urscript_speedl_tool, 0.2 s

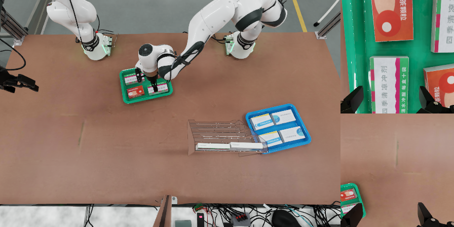R -581 600 315, 1 100 8, -100 1 -4, 89. L -117 999 555, 2 100 2, -24 -2 97, 89. Camera 1052, -1 94 34, 100 1 0

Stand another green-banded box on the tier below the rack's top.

speedl(in_tool([0.000, 0.000, 0.000, 0.00, 0.00, 0.00]), a=5) # right
rq_move(0) # right
speedl(in_tool([0.001, 0.002, 0.037, -0.02, 0.02, 0.01]), a=5) # left
rq_move(0) # left
